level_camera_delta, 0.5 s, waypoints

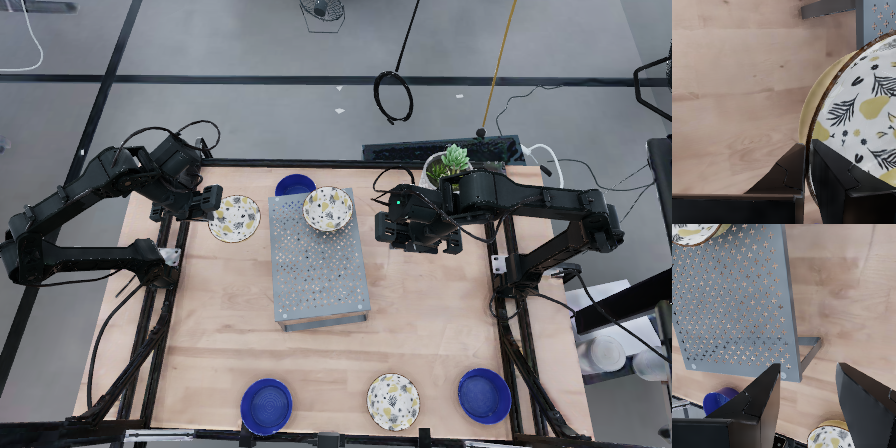R 110 777 305, -40 92 1, 92 40 -2, 29. L -310 824 398, 40 92 0, 92 -40 -2, 3. Camera 1053, -2 91 42, 100 3 0

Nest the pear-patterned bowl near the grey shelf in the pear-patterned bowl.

R556579364504428492501 L500500500500500500497
